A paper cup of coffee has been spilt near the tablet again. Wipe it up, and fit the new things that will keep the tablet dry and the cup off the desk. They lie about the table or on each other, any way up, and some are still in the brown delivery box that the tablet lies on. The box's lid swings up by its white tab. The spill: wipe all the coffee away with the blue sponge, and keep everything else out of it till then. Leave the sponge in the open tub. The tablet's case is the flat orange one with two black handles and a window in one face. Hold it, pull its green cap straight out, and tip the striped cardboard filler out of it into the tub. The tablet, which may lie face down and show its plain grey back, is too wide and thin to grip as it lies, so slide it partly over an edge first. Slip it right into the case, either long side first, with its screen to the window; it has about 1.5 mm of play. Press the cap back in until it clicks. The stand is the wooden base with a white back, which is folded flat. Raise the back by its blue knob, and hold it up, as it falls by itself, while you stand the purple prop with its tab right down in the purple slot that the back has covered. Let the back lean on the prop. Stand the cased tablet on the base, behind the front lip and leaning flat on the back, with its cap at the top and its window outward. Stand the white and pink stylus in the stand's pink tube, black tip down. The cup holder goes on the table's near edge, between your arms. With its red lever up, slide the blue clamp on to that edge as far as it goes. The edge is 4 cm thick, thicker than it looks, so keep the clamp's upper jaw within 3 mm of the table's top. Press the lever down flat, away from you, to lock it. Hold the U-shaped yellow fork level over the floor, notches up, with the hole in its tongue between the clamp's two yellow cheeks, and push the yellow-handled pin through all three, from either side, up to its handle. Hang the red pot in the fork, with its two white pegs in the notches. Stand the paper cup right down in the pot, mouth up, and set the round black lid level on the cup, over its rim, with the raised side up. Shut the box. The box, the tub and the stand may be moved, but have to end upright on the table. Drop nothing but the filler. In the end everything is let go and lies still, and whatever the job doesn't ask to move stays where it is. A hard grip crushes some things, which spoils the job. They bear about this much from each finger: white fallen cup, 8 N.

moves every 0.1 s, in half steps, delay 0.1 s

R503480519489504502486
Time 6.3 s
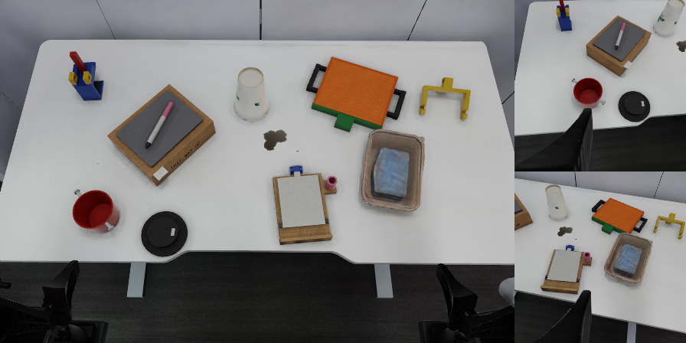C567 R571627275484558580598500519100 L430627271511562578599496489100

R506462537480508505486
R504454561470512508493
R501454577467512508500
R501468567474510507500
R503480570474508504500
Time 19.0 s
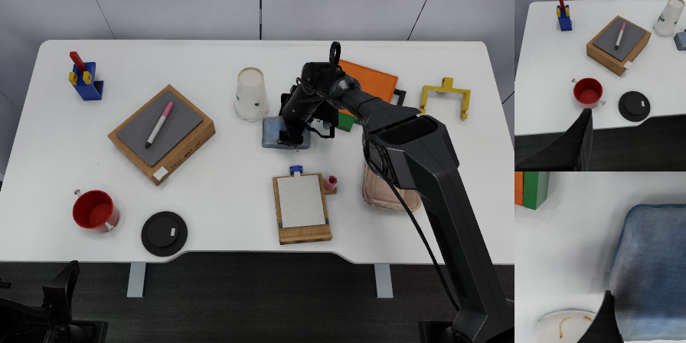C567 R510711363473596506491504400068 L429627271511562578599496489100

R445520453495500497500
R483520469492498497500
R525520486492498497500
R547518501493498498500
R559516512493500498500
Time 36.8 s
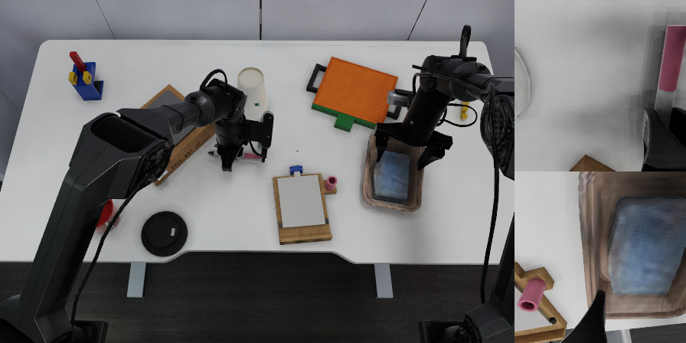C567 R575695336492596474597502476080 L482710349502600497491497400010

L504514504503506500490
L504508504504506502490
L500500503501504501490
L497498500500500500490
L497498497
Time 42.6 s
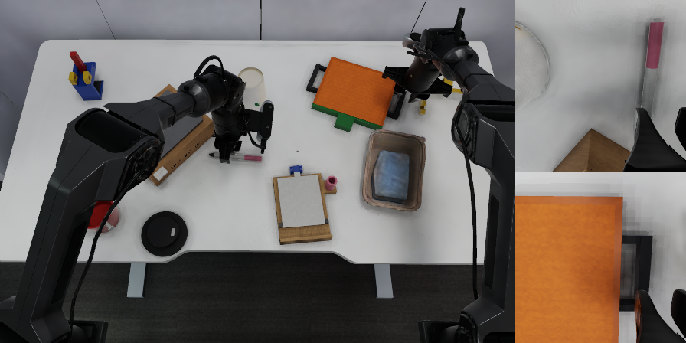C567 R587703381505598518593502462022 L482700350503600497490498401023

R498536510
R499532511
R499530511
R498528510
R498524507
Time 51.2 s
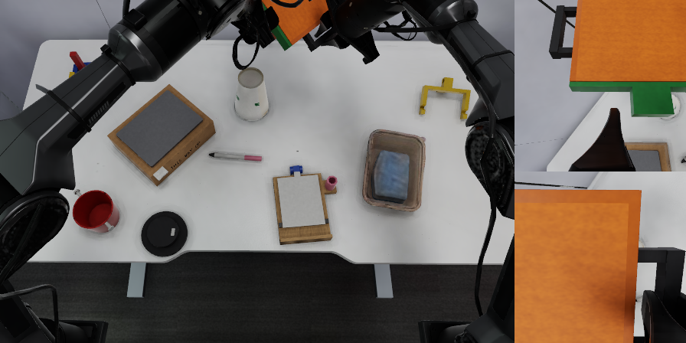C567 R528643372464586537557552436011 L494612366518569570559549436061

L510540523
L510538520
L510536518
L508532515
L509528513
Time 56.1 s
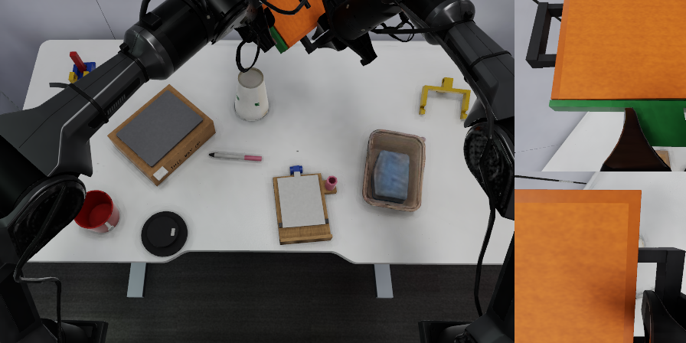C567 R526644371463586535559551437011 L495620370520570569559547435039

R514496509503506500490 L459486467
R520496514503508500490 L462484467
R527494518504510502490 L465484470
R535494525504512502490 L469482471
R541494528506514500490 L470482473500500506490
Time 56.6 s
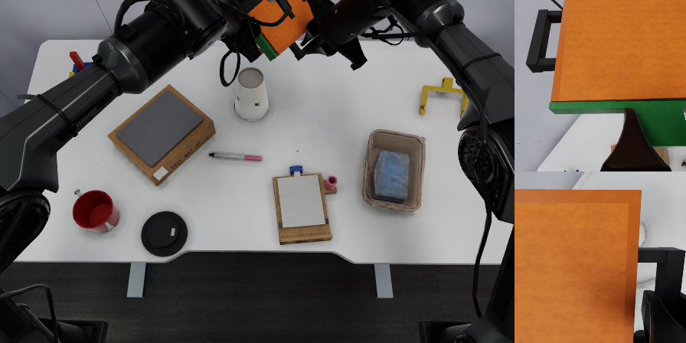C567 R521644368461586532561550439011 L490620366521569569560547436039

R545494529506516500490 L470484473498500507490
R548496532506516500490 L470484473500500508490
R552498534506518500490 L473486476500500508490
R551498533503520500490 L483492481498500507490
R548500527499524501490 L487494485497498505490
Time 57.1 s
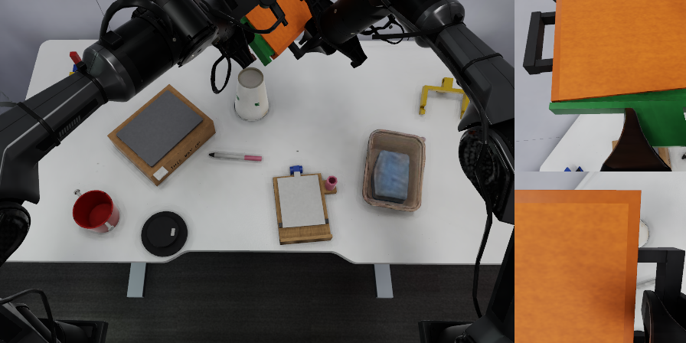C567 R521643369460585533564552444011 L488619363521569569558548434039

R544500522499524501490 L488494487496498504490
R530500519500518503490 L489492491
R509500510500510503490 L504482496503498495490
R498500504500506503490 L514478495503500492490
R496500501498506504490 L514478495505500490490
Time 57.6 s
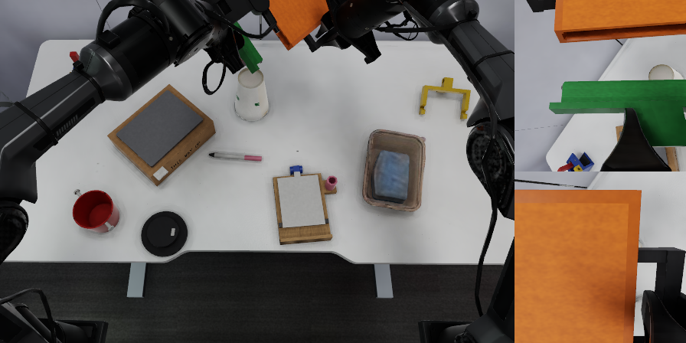C567 R528643372464586537559551438011 L484622362515573567556549433039

R496500501498506504490 L514478495505500490490
R496500501498506504490 L514478495505500490490
R496500501498506504490 L516476497505500490490
R496500501498504504490 L516474497505500490490
R496500501498506504490 L516474497505500490490
R496500501 L516474497505500490490
R496500501498506504490 L516474497505500490490
R496500501498506504490 L516474497505500490490
R496500501498504504490 L513476496505500490490
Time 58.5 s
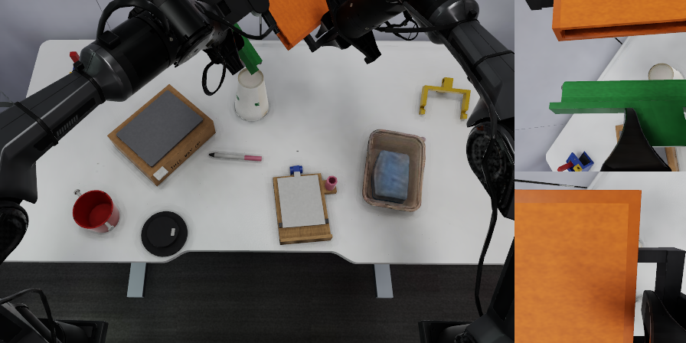C567 R528643372464586537559551438011 L484622361515573566556549433039

L513478496505500493490
L513482496505500493490
L513488496503502495490
L511488498
L510490499
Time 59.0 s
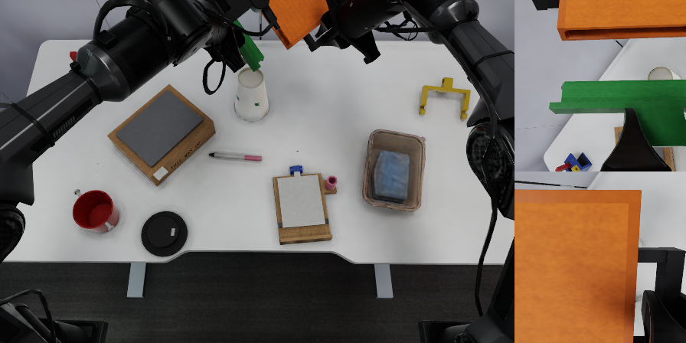C567 R528643372464586537558552437011 L484620361516572567558548434039

L510490499
L510490499
L510490499
L510490499
L510490499
L509490498
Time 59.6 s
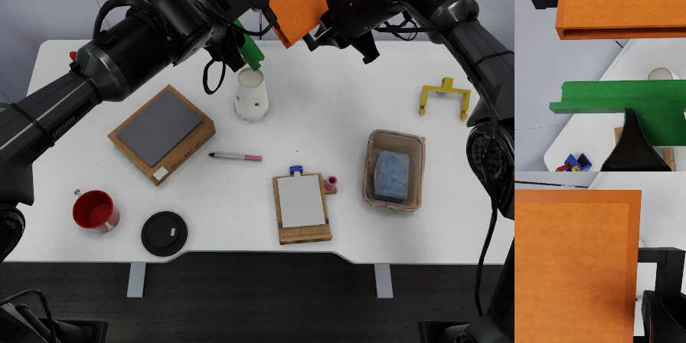C567 R528643372464585537557552437011 L484620361516572567558548434039

L507492499
L504496499
L504498499
hold
hold
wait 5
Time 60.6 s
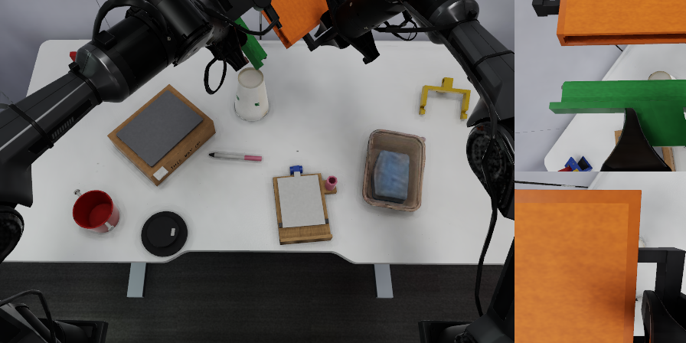C567 R528643372464585537557552437011 L485619361518571568557549434039

hold
R522516488499510499490 L470500503504496499490
R542530475499518499490 L439500504509492498490
R554538468497522497490 L422504506510490496490
R561538464499522496490 L409516509510488496490
R563538462502522496490 L409524509509488498490
R565542458502522496490 L408530508509488498490
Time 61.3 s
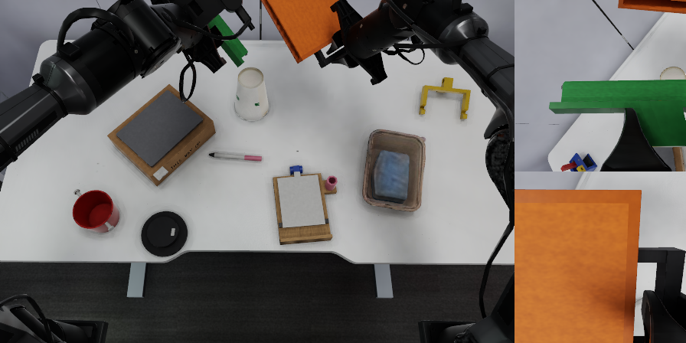C567 R534650367468587539549550429011 L475619361518566573562550439039

R551532467502516496490 L427524506507490499490
R551534467502516496490 L429528505506492497490
R553536463503516495490 L425534506503490497490
R560544457503520495490 L416540505503490497490
R550534466503516495490 L429534505501490499490
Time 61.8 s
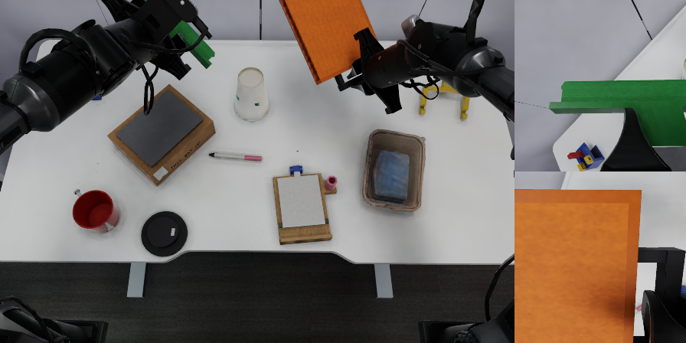C567 R544659359475587543540549423011 L461624362515562577567551446039

R550534466503516495490 L433540503500492497490
R553536463503516495490 L430548503499490496490
R559544458503518495490 L423556501497490497490
R550536463503514495490 L433550501497490497490
R549536462503514495490 L438554499495492497490
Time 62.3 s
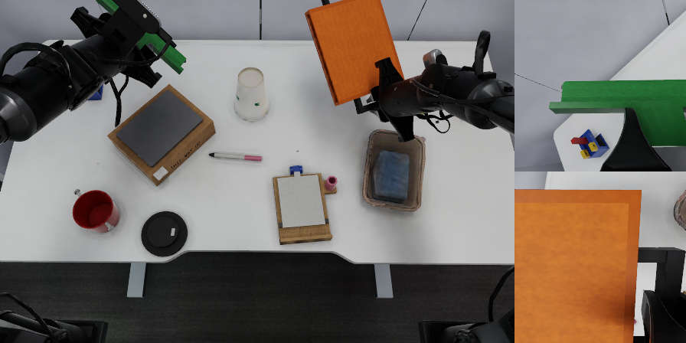C567 R554668352484587546531549419011 L447631363512561578572549451039

R550538460503516495490 L438564499492490494490
R556544455503520495490 L431576500489490494490
R547536463502516496490 L442570498489490497490
R546540461500514494490 L441570497489490494490
R548544457499512493490 L438572497491490492490
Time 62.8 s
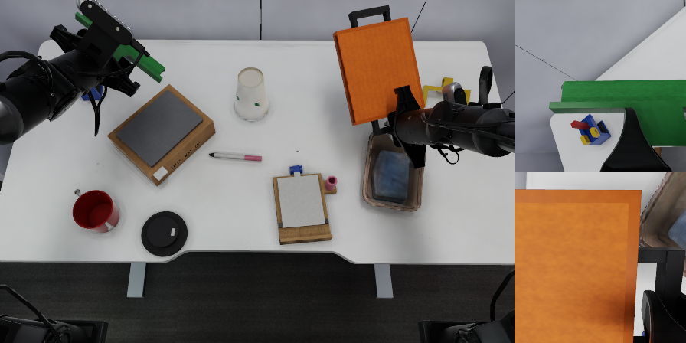C567 R564676345492587549521550416011 L436640364510562577576545454039

R552556450496514493490 L429578496491488490490
R544550456495510494490 L441568494491490492490
R544554453495512494490 L444568494489490491490
R549554450496516496490 L442572495489490488490
R557558444496520496490 L437582492488490487490
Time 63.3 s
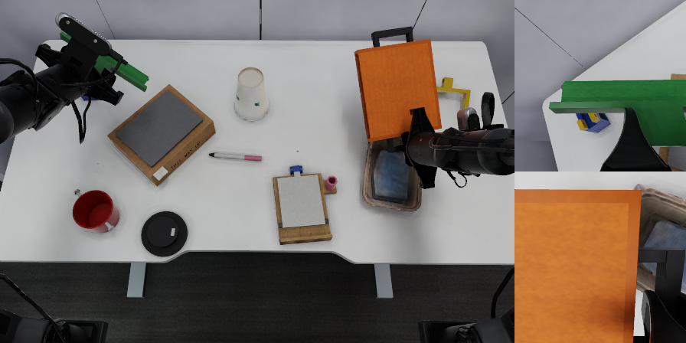C567 R573684338500587550515549414011 L425650365509564576582539457039

R547550450495516497490 L448572490488492489490
R544550450496516496490 L448568493489492488490
R547552447495514494490 L448566499492490488490
R554558441495516494490 L439570504494490487490
R544548447493514495490 L449556506495492488490
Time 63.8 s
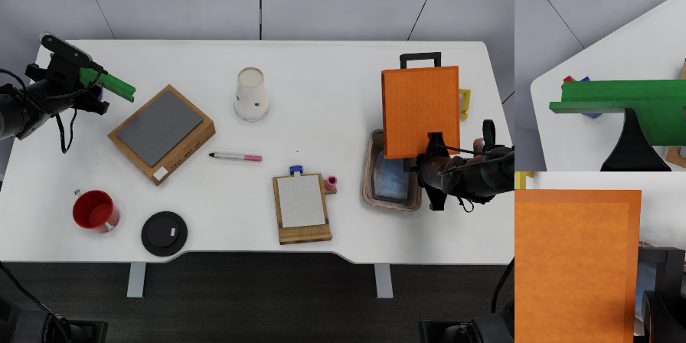C567 R583693330510587549504549413011 L415663365511567573587530461039

R541542450493514493490 L449558503495490488490
R540538451494512487490 L448566499494490484490
R544540447492512483490 L444578497492490483490
R537532451492510485490 L452566495494492487490
R520514466493504480490 L455566495494492487490
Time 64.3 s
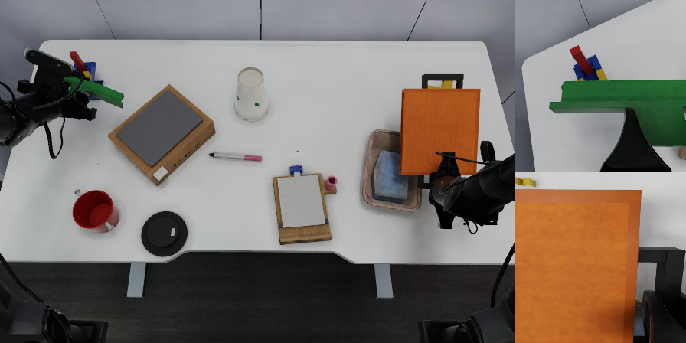C567 R592700324521586546498548412011 L405674366512568573592520466039

R505496482494500476490 L453570496495492486490
R498488489495498470490 L445578496495490483490
R496490490494496476490 L455566492495492486490
R499490490494498476490 L458566492497492484490
R499488493494500473490 L456570493498492483490
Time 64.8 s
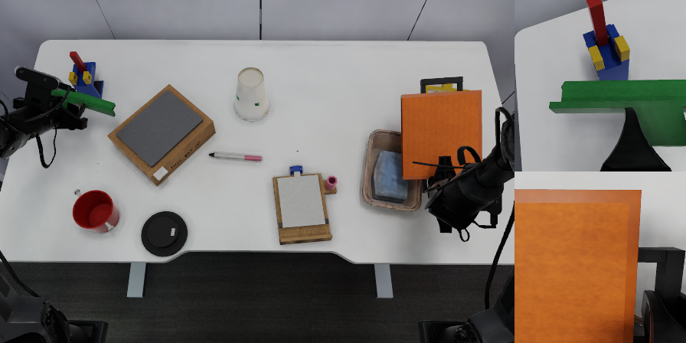C567 R593699322535582544504546411011 L397686367515568572595511470039

R499486493493500468490 L451580493500492482490
R500492492493500477490 L459566491498494486490
R499488487492500470490 L465568491499494490490
R498482486491500460490 L468574494500494492490
R494476484489502451490 L479578495500496494490
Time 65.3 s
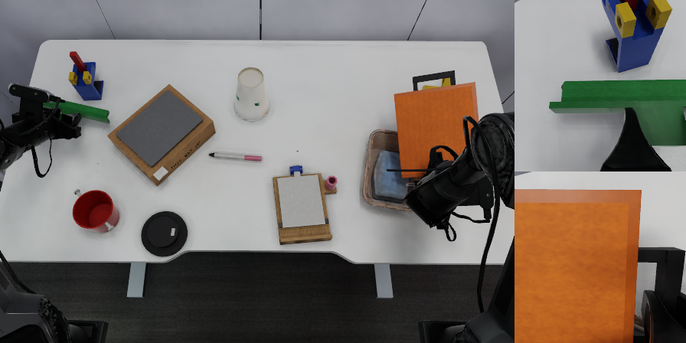C567 R593696323550575543512543411011 L389699367518565574597502474039

R492472483489502448490 L485576492
R492476483490502453490 L495550488496498498490
R494478484491502460490 L499528487
R501488486494502476490 L499514490
R506494486495502488490 L499512490
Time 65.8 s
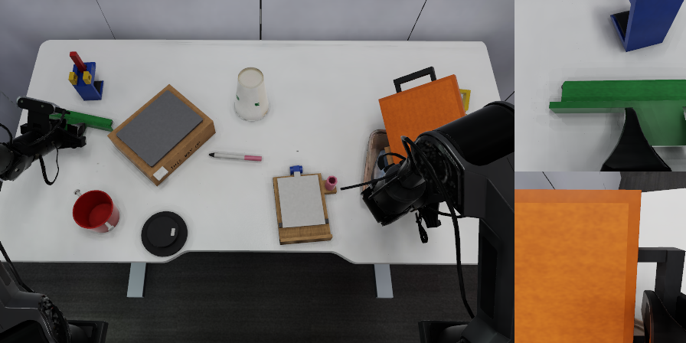C567 R591691323571559540523534409011 L388708367519565574597500475039

R508500488496500496490 L499512490
R506502489 L499512490
R506502489 L499512490
R506502489 L499512490
R521484487 L499512490
R533466486495498497490 L499512490
R532468488 L499510490
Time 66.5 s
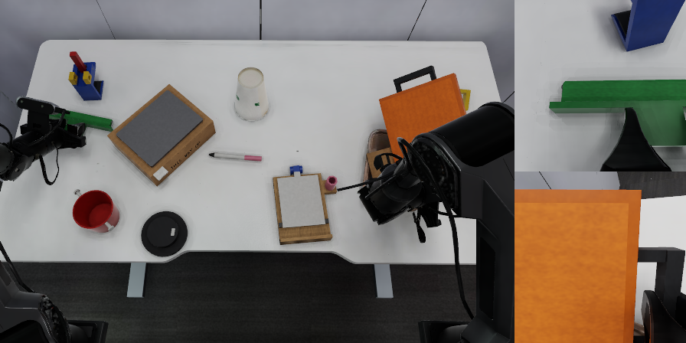C567 R592689322572557539523533409011 L388708367519565574597500475039

R532468488495496497490 L499508493
R528472489496494498490 L499506493
R528472489497496500490 L499506493
R520480490 L499506493
R515486489494496500490 L499506493
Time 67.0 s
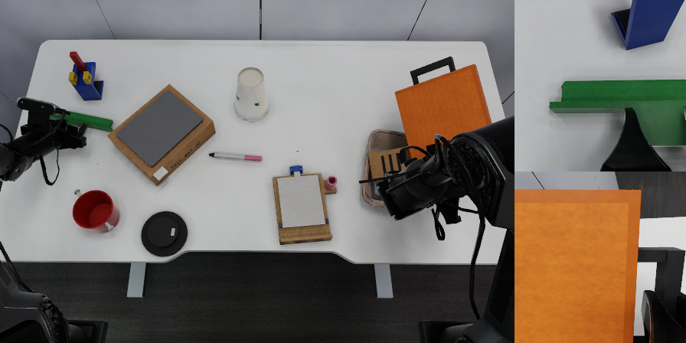C567 R598682322573557538523533408011 L388709367519565574597500475039

R512488489494494500490 L499506493
R512488489494494500490 L499506493
R515488489 L499506493
R515490489 L499506493
R512490489 L500506494
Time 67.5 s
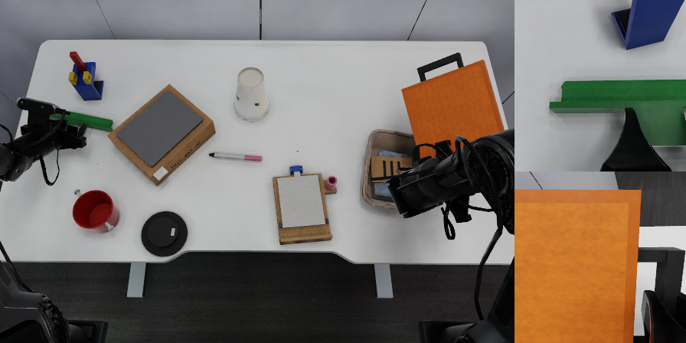C567 R600679322573557538523532408011 L388709367519565574597500475039

R508496491497498500490 L500506494
R503500495 L500506494
R502502493 L500506494
R502502493 L499506496
R502502493 L500506494
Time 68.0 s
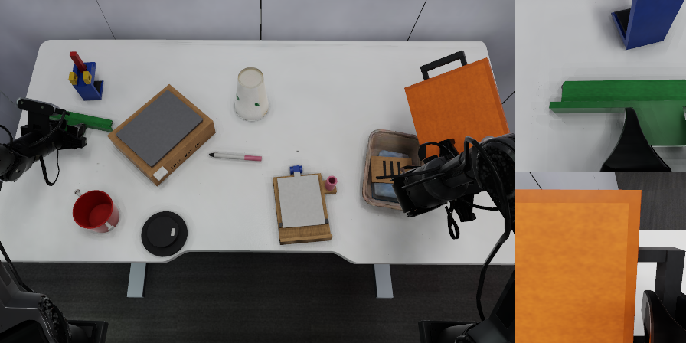C567 R601678322573557539524532408011 L388709367519565574597500475039

R502502493 L499506496
R502502493 L499504496
R502502493 L499504496
R502502493 L499504496
R502502496 L499506496
L499504496
L499504496
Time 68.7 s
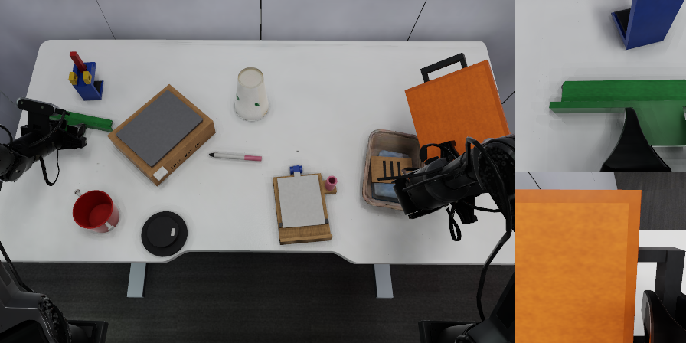C567 R601678321573557538524531408011 L388709367519565574597500475039

L499504496
L499506496
L499504496
L499504496497500500523
L499504496497500500523
L499504496497500500519
hold
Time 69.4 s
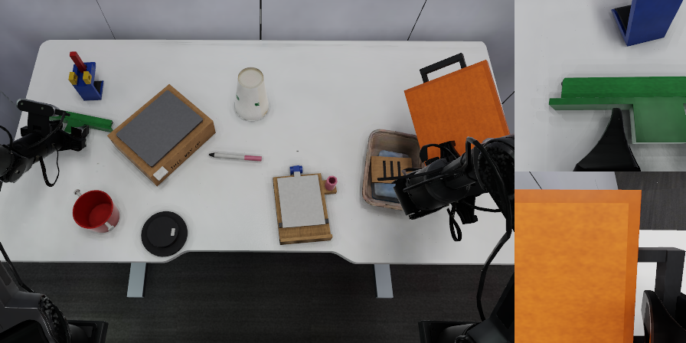C567 R601678321572557538524531408011 L388709366519566573597500476059

hold
hold
hold
hold
L500498503
L494470476501502501500
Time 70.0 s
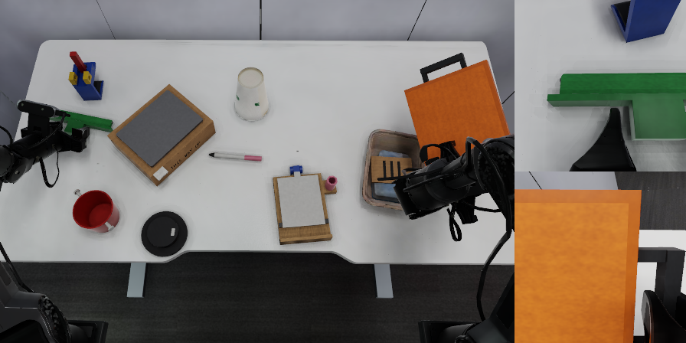C567 R601678321572557538524531408011 L388710365519566573597499476061

L489442448503504503500
L507430456491492505500
L528430483481482509500
L550436517474472513500
L563438535472464514500
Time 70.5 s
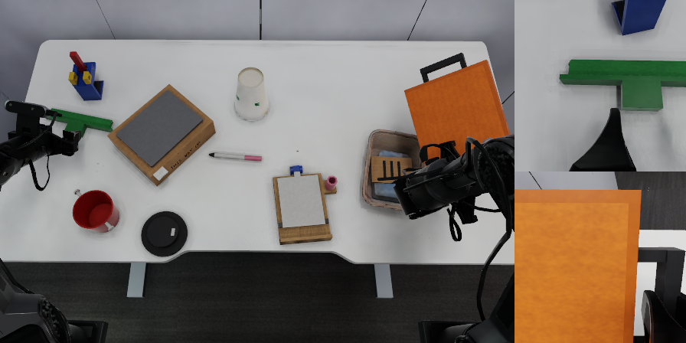C567 R601678321572557538524531408011 L389700359512572568598501481061

L566448535473460508500
L564456529473456506500
L559464527476454500500
L561468526476454497500
L560482519476454492500
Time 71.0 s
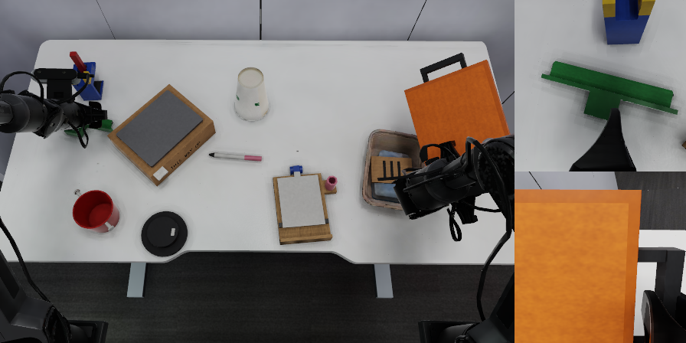C567 R601678321572557538524531408011 L403691365491585552600507507061

L559492515475454490500
L559498512474454486500
L560500510475454484500
L559498512477456480500
L559498512478456479500
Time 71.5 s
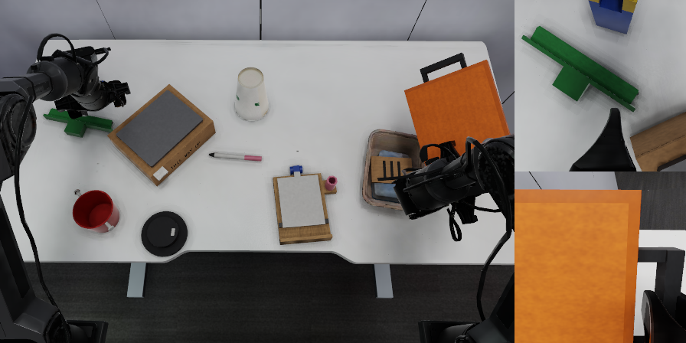C567 R601678321572557538524531408011 L414689370483593532593504537061

L559500512477458478500
L558502510477462478500
L545502505484474482500
L541502504485478484500
L538504504488480484500
